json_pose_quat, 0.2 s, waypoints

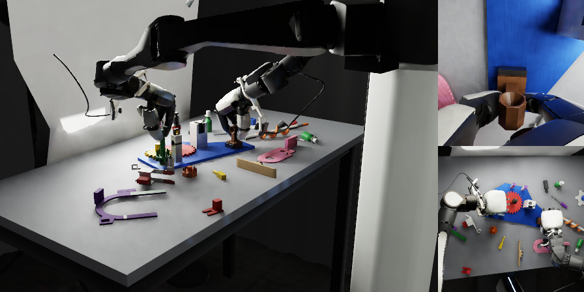R 426 -95 43, -1 -4 -100, 99 -11 0, 14, tips -14 -90 78, -13 -51 83, -23 -74 14, -41 -74 7, -58 -73 -5. L 471 163 92, -34 -11 -94, 23 -97 3, 11, tips 14 -89 76, 14 -52 75, 18 -72 14, 35 -73 4, 53 -71 -3. Camera -527 1046 492, 64 -71 -31, -74 -67 0
{"right": {"position": [0.426, -0.095, 0.043], "rotation": [0.013, 0.746, 0.666, -0.017], "gripper": 0.014, "thumb": [-0.014, -0.090, 0.078], "index": [-0.013, -0.051, 0.083], "middle": [-0.023, -0.074, 0.014], "ring": [-0.041, -0.074, 0.007], "little": [-0.058, -0.073, -0.005]}, "left": {"position": [0.471, 0.163, 0.092], "rotation": [0.036, 0.977, 0.112, -0.176], "gripper": 0.011, "thumb": [0.014, -0.089, 0.076], "index": [0.014, -0.052, 0.075], "middle": [0.018, -0.072, 0.014], "ring": [0.035, -0.073, 0.004], "little": [0.053, -0.071, -0.003]}}

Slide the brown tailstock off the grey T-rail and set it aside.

{"right": {"position": [0.425, -0.105, 0.043], "rotation": [0.021, 0.749, 0.662, -0.026], "gripper": 0.000, "thumb": [-0.014, -0.091, 0.078]}, "left": {"position": [0.471, 0.164, 0.090], "rotation": [0.033, 0.978, 0.112, -0.175], "gripper": 0.000, "thumb": [0.014, -0.090, 0.076]}}
